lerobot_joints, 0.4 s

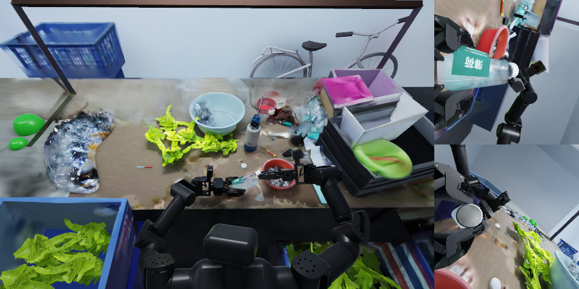R joints -63 -59 48 -79 -86 58 60, 497 -179 147, 9 98 -17, 64 -19 -75, 45. L joints -39 25 -37 -94 52 34 -47, 468 -102 86, 3 -100 -4, -94 -4 34, 55. Camera -96 58 1105, 64 -2 -77, -2 -100 1
{"right_j1.pos": -62.9, "right_j2.pos": -59.1, "right_j3.pos": 48.0, "right_j4.pos": -78.6, "right_j5.pos": -85.5, "right_j6.pos": 58.1, "right_j7.pos": 59.6, "right_grip.pos": 55, "left_j1.pos": -38.9, "left_j2.pos": 25.2, "left_j3.pos": -36.8, "left_j4.pos": -94.0, "left_j5.pos": 52.2, "left_j6.pos": 33.6, "left_j7.pos": -47.0, "left_grip.pos": 67}

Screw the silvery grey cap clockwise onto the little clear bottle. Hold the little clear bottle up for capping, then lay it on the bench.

{"right_j1.pos": -65.1, "right_j2.pos": -58.8, "right_j3.pos": 46.1, "right_j4.pos": -76.5, "right_j5.pos": -101.5, "right_j6.pos": 71.7, "right_j7.pos": 39.3, "right_grip.pos": 0, "left_j1.pos": -36.0, "left_j2.pos": 27.3, "left_j3.pos": -36.8, "left_j4.pos": -100.8, "left_j5.pos": 46.8, "left_j6.pos": 28.9, "left_j7.pos": -41.5, "left_grip.pos": 17}
